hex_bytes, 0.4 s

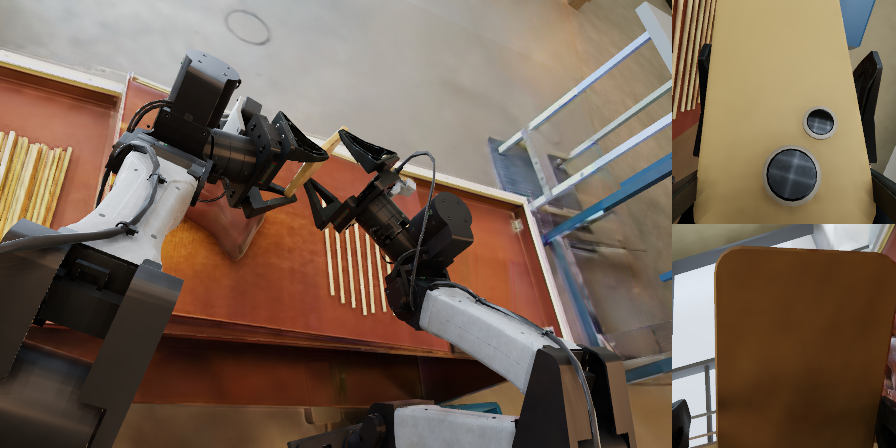R 251 499 462, -72 5 69, -14 97 -22, 92. L 205 483 409, 95 19 24, 13 -96 27, 76. Camera 728, 39 75 54, 88 -47 0

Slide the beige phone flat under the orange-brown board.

8E68267A45E87E66F60EA6996E872895F8659775BA
